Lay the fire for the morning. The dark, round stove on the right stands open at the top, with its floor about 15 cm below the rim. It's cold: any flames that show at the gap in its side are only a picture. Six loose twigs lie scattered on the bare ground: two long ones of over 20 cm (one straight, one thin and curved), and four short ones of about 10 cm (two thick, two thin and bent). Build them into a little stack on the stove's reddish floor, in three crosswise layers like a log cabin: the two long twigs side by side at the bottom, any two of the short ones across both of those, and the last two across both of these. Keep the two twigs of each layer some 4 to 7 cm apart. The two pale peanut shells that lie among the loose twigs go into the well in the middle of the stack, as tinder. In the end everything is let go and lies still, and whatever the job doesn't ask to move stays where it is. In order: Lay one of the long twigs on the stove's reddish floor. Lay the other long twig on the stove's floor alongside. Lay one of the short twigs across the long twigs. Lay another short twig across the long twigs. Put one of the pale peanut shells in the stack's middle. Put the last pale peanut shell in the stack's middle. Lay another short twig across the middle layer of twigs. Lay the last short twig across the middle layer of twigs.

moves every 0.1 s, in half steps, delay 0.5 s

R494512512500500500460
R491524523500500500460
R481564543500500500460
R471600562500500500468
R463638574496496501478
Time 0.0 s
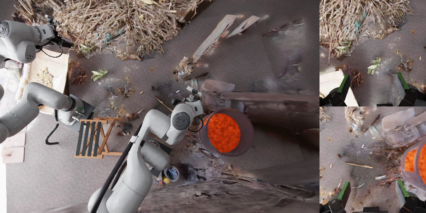C578 R537727301521589541588501453091e453681178 L354724401523587544588501452091e297682261

R458660579494494499488
R458672579485478497500
R458676577476464493500
R461672572467448491500
R466668567463436490500
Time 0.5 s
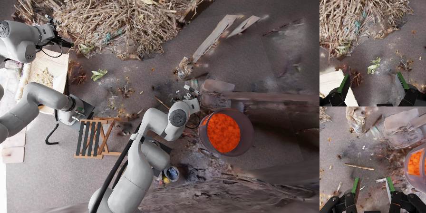C578 R534739308522588541589500454047e457676182 L354724401523587544588501452091e297682261

R471660560461428490500
R476650557459424491500
R481644553461422492500
R484640549464420494500
R487642542465418498500
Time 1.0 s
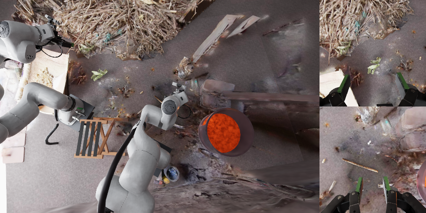C578 R524770319517592534597491476045e470662202 L354724401523587544588501452091e297682261

R486646538467418499500
R485658534469420501500
R482672531472422504500
R483686524477434505500
R483696522481446506500
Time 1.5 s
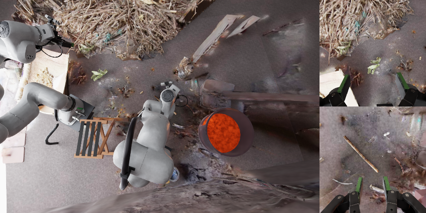C578 R517797325508598518595487527045e485656236 L354724401523587544588501452091e297682261

R488682521489466505500
R496664519495480503500
R502624520498490502500
R505590521500494502500
R507550521
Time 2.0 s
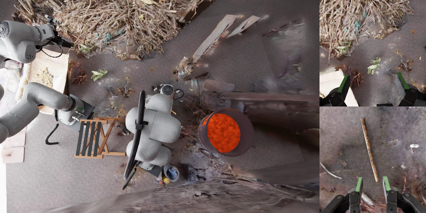C578 R512826327502600503573497568045e493665268 L354724401523587544588501452091e297682261

R507520521
R506504519
R506496517
R505494513
R507496511
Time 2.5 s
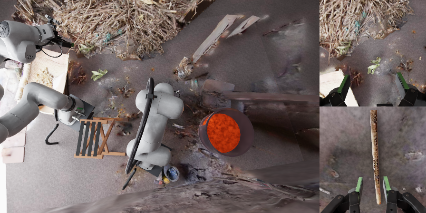C578 R510849327501600499568500573045e499681289 L354724401523587544588501452091e297682261

R506496507
R503496503
hold
hold
hold
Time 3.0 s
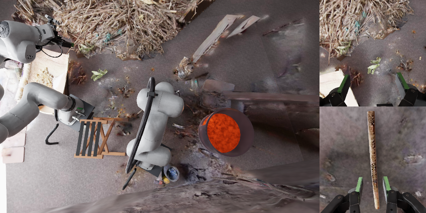C578 R511850329500600500567500574045e499684291 L354724401523587544588501452091e297682261

hold
hold
hold
R503518495498498500500
R504536491498496500500
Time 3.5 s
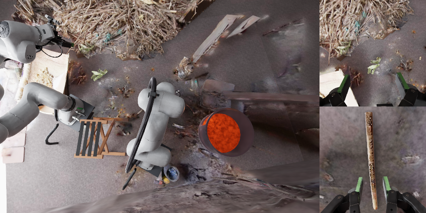C578 R511850330500600501567500574045e501684291 L354724401523587544588501452091e297682261

R504554491
R505570495
R504568501
R505562505
R506546507
R506530507
R506518507
R505512505
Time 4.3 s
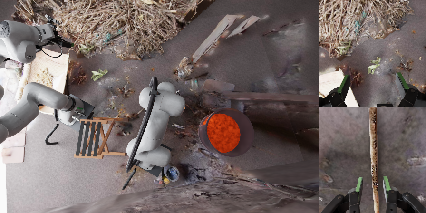C578 R511856328499600499566501575045e502688294 L354724401523587544588501452091e297682261

R505510505
R505510503
R504510501
R504510499
R504506499
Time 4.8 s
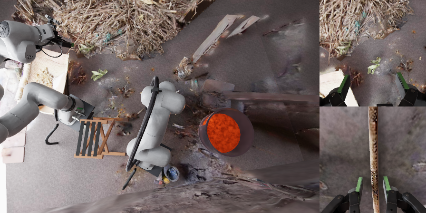C578 R511860328499600499566502575045e503693297 L354724401523587544588501452091e297682261

R504502499
R502500502
hold
hold
hold
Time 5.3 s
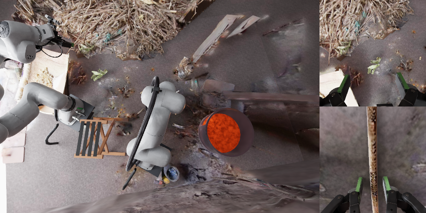C578 R511862328500600500566501575045e503694297 L354724401523587544588501452091e297682261

hold
R500498498500498500460
R500498498500498500460
R500498498500498500460
R499498496500500500469
R496494493498500500479
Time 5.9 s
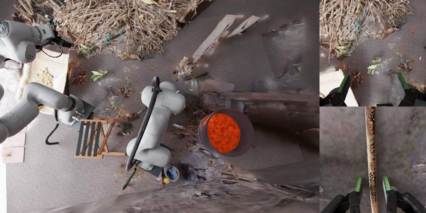C578 R512862329500600500566500575045e503694298 L354724401523587544588501452091e297682261

R496494493498500500484
R496494493498500500485
R496494493498500500485
R496494493
R496494493
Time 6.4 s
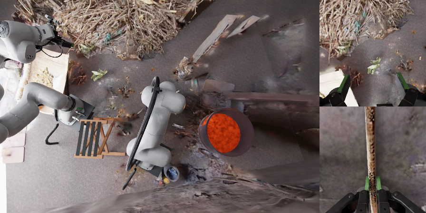C578 R512861329500600500565500576015e503694297 L354724401523587544588501452091e297682261

R497494495
R497494495
R497494495
R497494497
R498494500
R498496502
R498498502
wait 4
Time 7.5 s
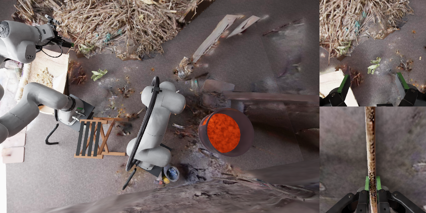C578 R512861328500600499565501576015e503693297 L354724401523587544588501452091e297682261

R500482500
R502464500
R507420494
R513382487
R529346473502504500490
R540320458502506500490
R553310443502510500490
R559308435502514500490
R562312431502518500490
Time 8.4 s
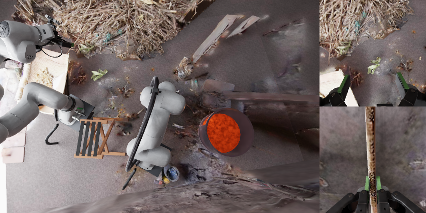C578 R512854328500600499565501576015e502686291 L354724401523587544588501452091e297682261

R564318428502520500490
R568324427504524501490
R572328428504528501490
R580336427506532501490
R586340427506534499490
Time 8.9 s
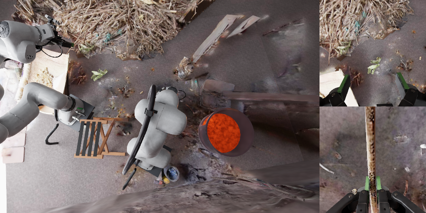C578 R522823321500600498571501570015e497665265 L354724401523587544588501452091e297682261

R594350427506534499490
R604358427504534499490
R621368427503534497490
R634378431503534497490
R649396431502532498490
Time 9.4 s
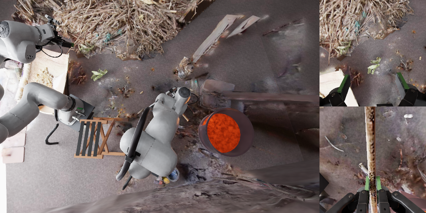C578 R536793308499600498583502556016e486655234 L354724401523587544588501452091e297682261

R659412431500530498490
R669434433500524498490
R680452437498518498490
R691474438496512501490
R698490441494506501490
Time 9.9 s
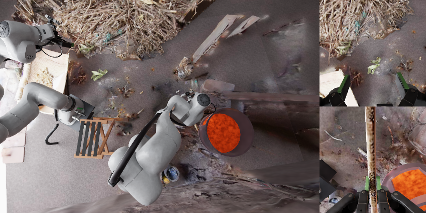C578 R555770292499600500593501536016e477655218 L354724401523587544588501452091e297682261

R705504443494502501490
R705514447
R689520457
R674522465
R647522477
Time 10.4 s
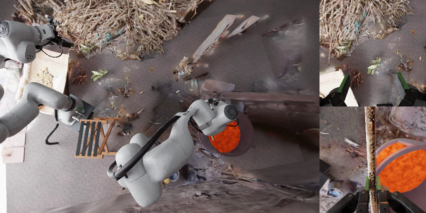C578 R586759275500600502597499522015e485655222 L354724401523587544588501452091e297682261

R624520484
R599520492
R583518496
R567520499
R556520502
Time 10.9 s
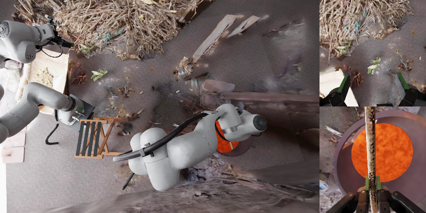C578 R611760265500600501598500521016e500656233 L354724401523587544588501452091e297682261

R546516504
R538512506
R534510507
R530508507
R530508507
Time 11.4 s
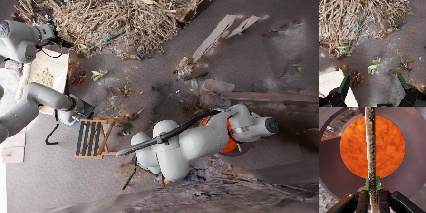C578 R621763263499600499598501522016e509659240 L354724401523587544588501452091e297682261

R526508506
R519506504
R511504504
R503500503
R498498502
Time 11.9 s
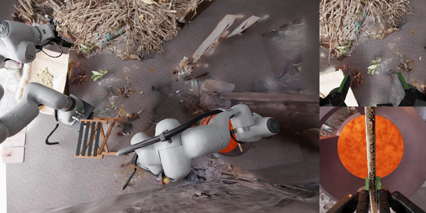C578 R624764263499600500597501522016e512660242 L354724401523587544588501452091e297682261

R496496501
R494496501
R494498499
R494498499
R494498499
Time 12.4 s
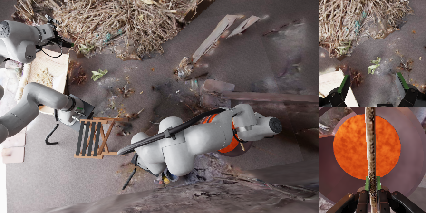C578 R627765263499600499597501523016e514662243 L354724401523587544588501452091e297682261

R494498499
R494498499
R494498499
R494498499
R494500499
R496502499
R496502499
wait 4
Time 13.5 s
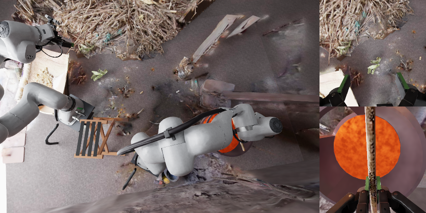C578 R626764264499600500597501523016e514661243 L354724401523587544588501452091e297682261

hold
R502518502
R502534502
R503568503
R505596503
R509618502
R512630499
R516634498
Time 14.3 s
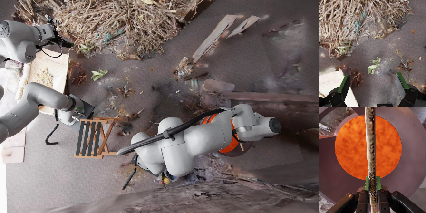C578 R625766264499600500597501523016e514662243 L354724401523587544588501452091e297682261

R516632498
R516626498
R516618498
R518600498
R518584498
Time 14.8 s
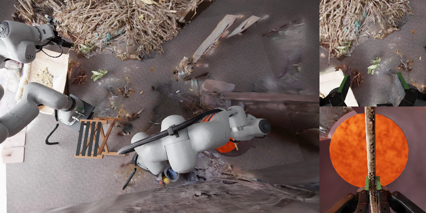C578 R624784264499600500597501522016e519664247 L354724401523587544588501452091e297682261

R518566498
R518554500
R518542500
R518534500
R518526500
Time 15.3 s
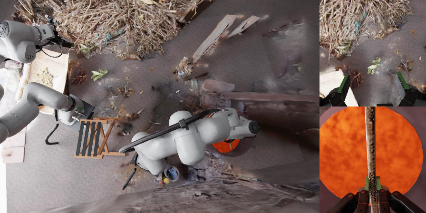C578 R624804264499600500597501522016e527670252 L354724401523587544588501452091e297682261

R518518500
R518514500
R518512500
R518512500
R518512498
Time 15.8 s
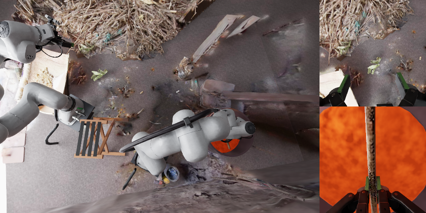C578 R623810264499600500597501522016e530673253 L354724401523587544588501452091e297682261

R516512498
R514510499
R510506500
R506502501
hold
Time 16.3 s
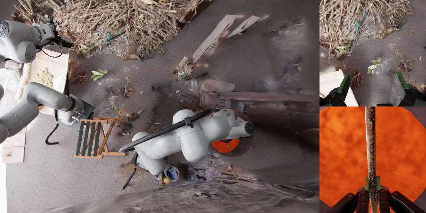C578 R624811264499600500597501523016e531674254 L354724401523587544588501452091e297682261

hold
R496496501
R496496501
R496498501
R496498501
